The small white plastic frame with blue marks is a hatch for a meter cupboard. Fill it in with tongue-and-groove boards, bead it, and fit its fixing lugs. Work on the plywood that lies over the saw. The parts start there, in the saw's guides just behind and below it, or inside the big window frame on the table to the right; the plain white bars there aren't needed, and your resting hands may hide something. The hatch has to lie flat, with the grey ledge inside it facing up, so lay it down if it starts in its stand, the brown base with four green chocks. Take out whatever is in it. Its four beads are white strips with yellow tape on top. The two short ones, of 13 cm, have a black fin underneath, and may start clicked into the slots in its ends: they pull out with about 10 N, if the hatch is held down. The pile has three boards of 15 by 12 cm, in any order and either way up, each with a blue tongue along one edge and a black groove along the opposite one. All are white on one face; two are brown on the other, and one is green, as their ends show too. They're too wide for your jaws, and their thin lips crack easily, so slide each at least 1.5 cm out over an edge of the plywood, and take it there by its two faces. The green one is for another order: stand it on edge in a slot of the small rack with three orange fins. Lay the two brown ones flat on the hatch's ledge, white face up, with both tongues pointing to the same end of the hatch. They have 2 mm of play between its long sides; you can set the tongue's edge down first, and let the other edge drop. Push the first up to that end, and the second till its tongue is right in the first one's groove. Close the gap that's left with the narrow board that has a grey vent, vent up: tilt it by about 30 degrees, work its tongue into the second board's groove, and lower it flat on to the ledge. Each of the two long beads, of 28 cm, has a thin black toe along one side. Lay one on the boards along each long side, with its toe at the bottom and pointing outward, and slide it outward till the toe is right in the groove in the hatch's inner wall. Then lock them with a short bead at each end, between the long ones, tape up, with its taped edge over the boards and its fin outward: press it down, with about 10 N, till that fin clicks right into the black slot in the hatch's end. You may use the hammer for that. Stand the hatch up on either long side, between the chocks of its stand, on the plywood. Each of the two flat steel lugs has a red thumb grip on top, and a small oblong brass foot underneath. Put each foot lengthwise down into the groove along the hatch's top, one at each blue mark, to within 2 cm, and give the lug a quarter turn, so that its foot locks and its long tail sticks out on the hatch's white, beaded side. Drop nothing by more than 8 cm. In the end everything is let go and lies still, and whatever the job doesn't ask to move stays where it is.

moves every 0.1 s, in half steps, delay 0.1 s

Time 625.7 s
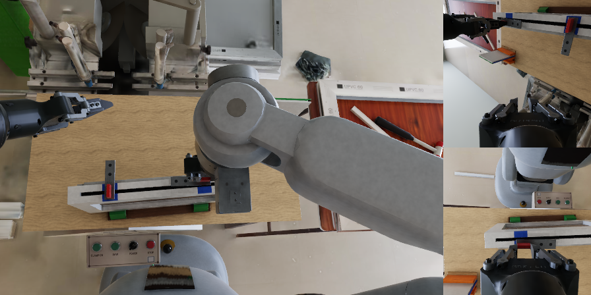C572 R519661278497600497400497494024e599566240 L477638304559569543427568490020e369605209

R504504492504494496490
R502502496
hold
hold
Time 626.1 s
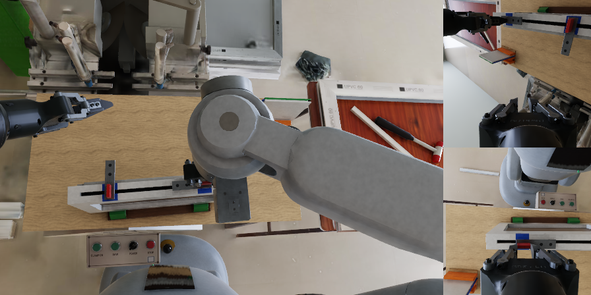C572 R520662277500600499400500490024e598565239 L477638304559569543427568490020e369605209

hold
R502506500
R504510500
R504508498
R502506500
R502506500
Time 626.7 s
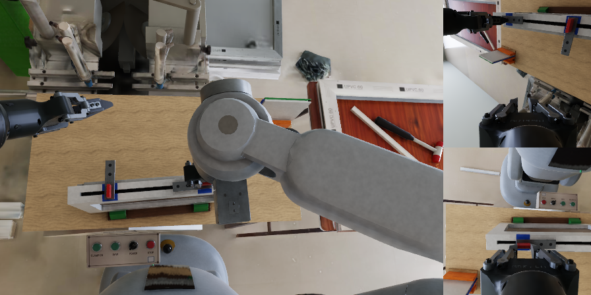C572 R520663277500600500401500489024e598565239 L477638304559569543427568490020e369605209

R502506500
R502506500
R502506500
R502506500
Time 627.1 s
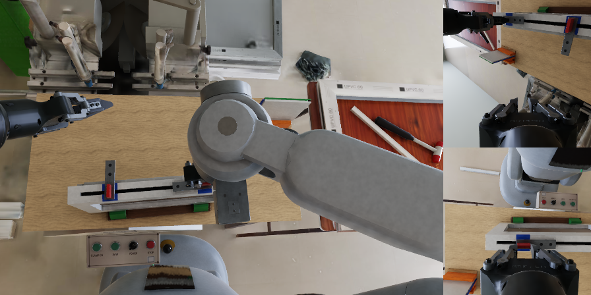C572 R520664277500600500401500489024e598566239 L477638304559569543427568490020e369605209

R500504500
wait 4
R502504500
R502508500
R502508500
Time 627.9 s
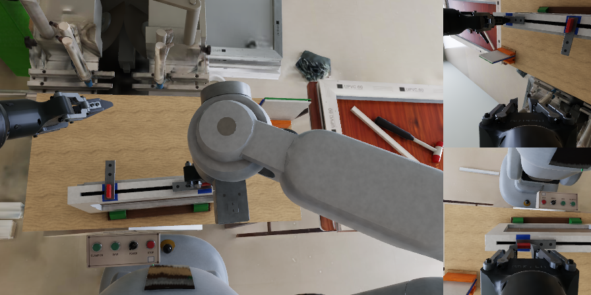C572 R520665277500600500401500490024e598566240 L477638304559569543427568490020e369605209

R500508500
R500504500
hold
hold
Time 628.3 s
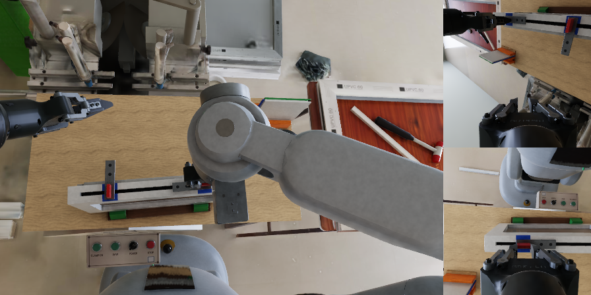C572 R520666277500600500401500490024e598566240 L477638304559569543427568490020e369605209

hold
R502502500
R502504500
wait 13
R502502498498518498490
R502502498498534498490
R502502498496538498490
R504502500496538500490
R504502500496538500490
